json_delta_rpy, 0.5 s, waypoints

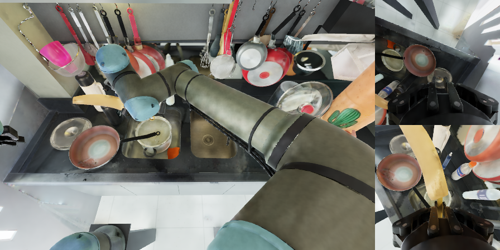R 500 209 243, 27 10 -96, 85 -50 19, 16. L 333 612 267, 32 -2 -95, -34 93 -14, 26. Camera 79 0 758, 55 -2 -83, -1 -100 2

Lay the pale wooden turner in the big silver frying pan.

{"right": {"position": {"x": -175.4, "y": 86.2, "z": -101.0}, "rotation": {"roll": -19.9, "pitch": 9.8, "yaw": -26.7}, "grip": 0.00}, "left": {"position": {"x": -0.2, "y": 0.1, "z": -0.2}, "grip": 0.30}}
